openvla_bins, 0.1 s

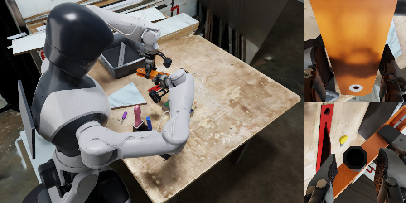R 29 -109 1290, -46 -5 89, -60 -72 -35, 49. L -18 -160 1345, -6 75 66, -25 62 -74, 60. Camera 1037, 0 -69 -73

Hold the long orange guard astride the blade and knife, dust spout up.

128 129 128 128 128 128 10 128 128 128 128 128 128 39
